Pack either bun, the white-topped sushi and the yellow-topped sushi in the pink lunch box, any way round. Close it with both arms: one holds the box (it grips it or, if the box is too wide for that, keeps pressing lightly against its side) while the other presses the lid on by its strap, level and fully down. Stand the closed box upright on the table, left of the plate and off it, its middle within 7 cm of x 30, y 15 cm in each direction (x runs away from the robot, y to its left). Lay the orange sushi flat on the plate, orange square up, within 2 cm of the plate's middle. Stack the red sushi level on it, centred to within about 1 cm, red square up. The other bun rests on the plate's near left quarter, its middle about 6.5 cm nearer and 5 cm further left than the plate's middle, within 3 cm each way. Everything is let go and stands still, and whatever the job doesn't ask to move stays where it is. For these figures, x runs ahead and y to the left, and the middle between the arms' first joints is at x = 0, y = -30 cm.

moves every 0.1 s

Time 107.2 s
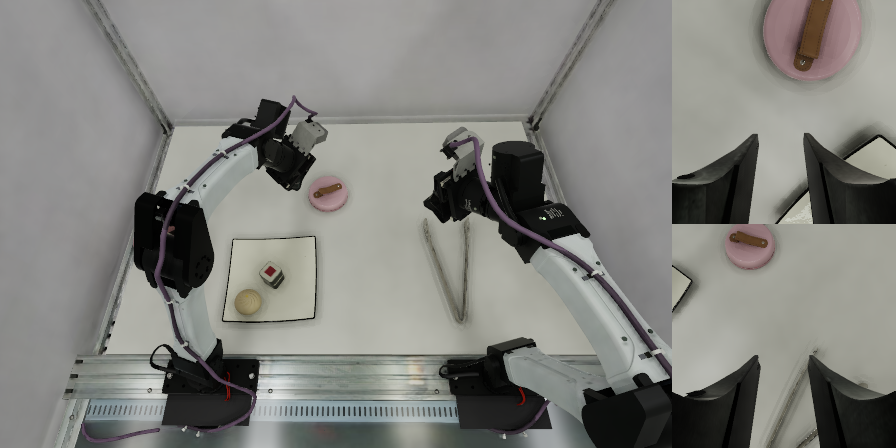C561 R543652356445549567578504562036 L468682383531587538569507428035

L537510508495513501500
L539508513495514501500
L538509511495513500500
L533512504494512501500
L527512499494511501500
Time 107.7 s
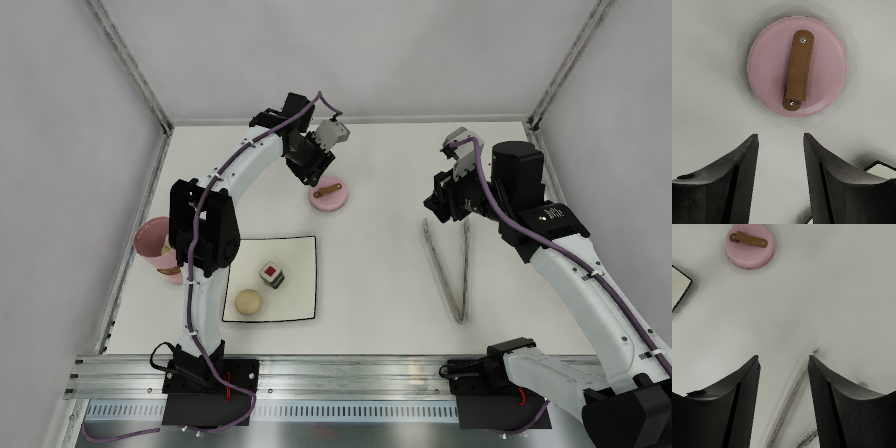C561 R543652356445549567578504562036 L478686390532589531559506420035

L522510498495510500500
L520508498496509499500
L518507498496508499500
L519506498497508499500
L519506498497507499500
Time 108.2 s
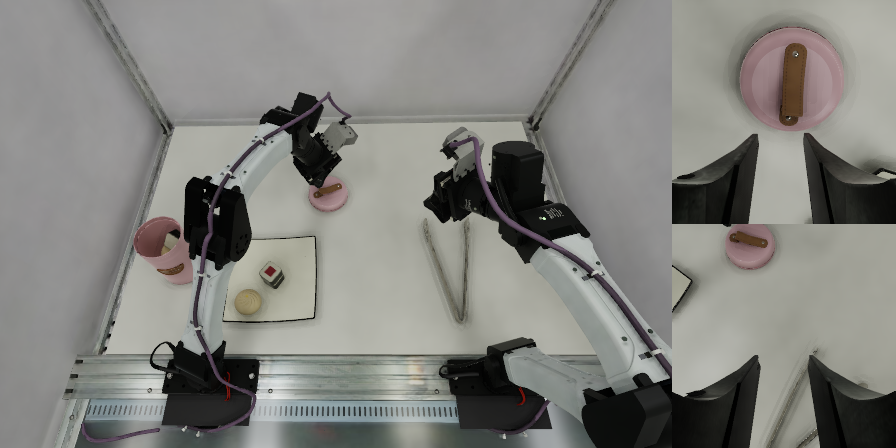C561 R543652356445549567578504562036 L481689391533591526554505416035

L520506497497507499500
L519506497497507499500
L516504497497506498500
L513502496498505498500
L512501495498504498500
